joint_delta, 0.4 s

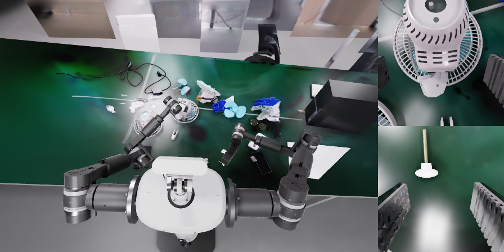R joints -35 57 15 -109 61 94 16, 354 -265 69, 0 1 -100, 82 -57 0, 51. L joints -126 -109 130 -74 1 85 -22, 691 61 167, 46 -19 -86, -40 -92 -1, 80. Camera -164 -32 1336, 52 2 -86, 4 -100 0

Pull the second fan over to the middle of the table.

R500500500500500500500501 L485527546540465453453500
